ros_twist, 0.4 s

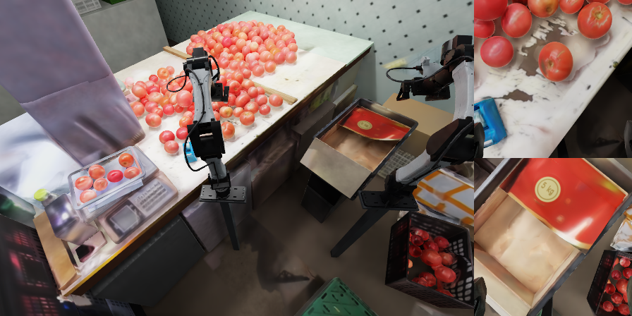R 277 -394 308, 47 -1 -88, -3 -100 -1, 98. L 276 381 304, 47 -2 -88, -3 -100 1, 98. Camera -468 177 855, 62 11 -78, 9 -99 -8

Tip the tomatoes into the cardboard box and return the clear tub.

right_twist: {linear: {x: 0.000, y: 0.000, z: 0.000}, angular: {x: 0.00, y: 0.00, z: 0.00}}
right_gripper: {position: 0.098}
left_twist: {linear: {x: 0.003, y: 0.100, z: -0.001}, angular: {x: 0.08, y: 0.04, z: 0.22}}
left_gripper: {position: 0.038}
